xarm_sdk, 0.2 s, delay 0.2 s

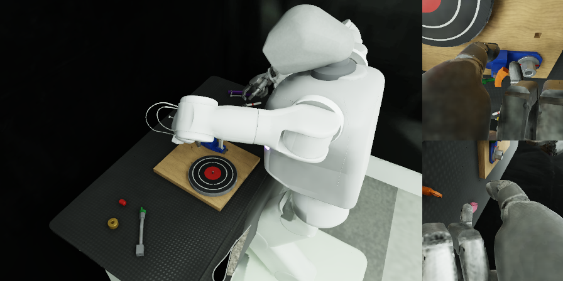R 392 -338 115, 4 88 -47, -70 36 62, 32, tips -44 -76 197, -40 -114 196, -21 -77 97, -3 -80 91, 17 -87 79. L 444 48 118, 0 0 -100, 65 -76 0, 24, tips -43 84 194, -41 113 193, -20 80 101, 0 82 92, 19 85 84. Camera -75 837 1086, 35 -61 -71, -86 -51 1
right.set_servo_cartesian([392.4, -338.2, 114.5, 127.1, 39.1, -157.3])
right.set_gripper_position(284)
right.move_thumb(-44.2, -75.8, 197.3)
right.move_index(-39.8, -114.0, 195.9)
right.move_middle(-21.4, -76.6, 97.0)
right.move_ring(-2.9, -80.1, 91.3)
right.move_little(17.1, -86.7, 79.3)
left.set_servo_cartesian([444.2, 48.1, 118.0, -179.9, 0.0, 40.3])
left.set_gripper_position(202)
left.move_thumb(-42.9, 84.2, 193.9)
left.move_index(-41.1, 113.3, 193.3)
left.move_middle(-20.3, 79.7, 100.5)
left.move_ring(0.0, 81.8, 91.6)
left.move_little(18.9, 85.5, 83.9)

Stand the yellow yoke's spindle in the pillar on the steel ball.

right.set_servo_cartesian([307.2, -429.4, 82.8, 125.4, 21.1, -154.1])
right.set_gripper_position(304)
right.move_thumb(-44.1, -76.0, 197.2)
right.move_index(-39.7, -113.8, 195.8)
left.set_servo_cartesian([444.2, 48.1, 118.0, -180.0, 0.0, 40.4])
left.set_gripper_position(226)
left.move_thumb(-42.7, 84.7, 193.7)
left.move_index(-41.0, 112.8, 193.2)
